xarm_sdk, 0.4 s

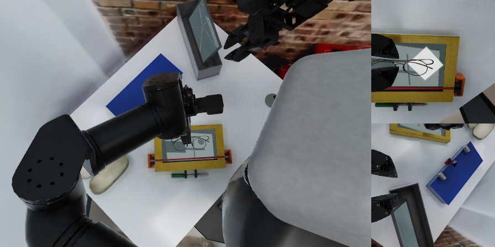R 331 -239 207, 35 36 -86, 71 -70 0, 29. L 247 18 56, -34 8 -94, -69 65 31, 13. Camera 183 100 854, 13 -14 -98, -72 -69 0
right.set_servo_cartesian([331.2, -239.4, 207.3, -179.9, -30.2, 45.2])
right.set_gripper_position(265)
left.set_servo_cartesian([247.1, 18.1, 55.5, 161.6, -9.4, -130.0])
left.set_gripper_position(118)

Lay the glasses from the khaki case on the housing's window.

right.set_servo_cartesian([331.1, -239.3, 207.3, -179.9, -30.1, 45.2])
right.set_gripper_position(276)
left.set_servo_cartesian([247.4, 18.1, 55.7, 161.6, -9.4, -130.0])
left.set_gripper_position(274)
